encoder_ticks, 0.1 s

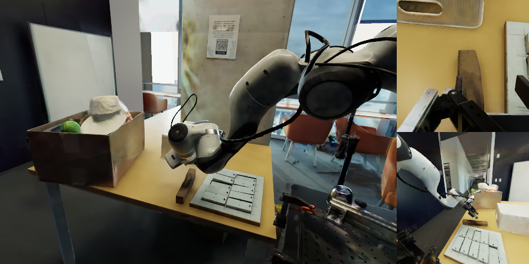R joints 9 68 -20 -72 -44 143 -69, 770 -188 115, 21 -68 -70, -95 -30 0, 68. Camera 352 525 559, 46 -83 -32, -86 -50 5
2145,2821,1816,1234,1548,3676,1259,68

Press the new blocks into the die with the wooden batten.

2140,2830,1821,1250,1549,3686,1239,68
